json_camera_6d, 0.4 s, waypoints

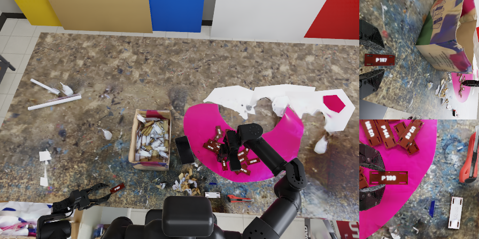R 250 232 1250, 1 53 85, -99 10 -5, 27. L -375 376 1177, 73 -14 67, 48 80 -36, 39. Camera 1280, 0 -41 -91
{"right": {"position": [0.250, 0.232, 1.250], "rotation": [0.110, 0.840, -0.531, -0.994, 0.099, -0.049], "gripper": 0.027}, "left": {"position": [-0.375, 0.376, 1.177], "rotation": [0.485, -0.585, -0.650, 0.485, 0.798, -0.357], "gripper": 0.039}}

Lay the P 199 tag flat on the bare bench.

{"right": {"position": [0.228, 0.224, 1.211], "rotation": [-0.272, 0.736, -0.620, -0.960, -0.256, 0.116], "gripper": 0.014}, "left": {"position": [-0.256, 0.374, 1.149], "rotation": [0.574, -0.494, -0.653, 0.301, 0.869, -0.393], "gripper": 0.050}}
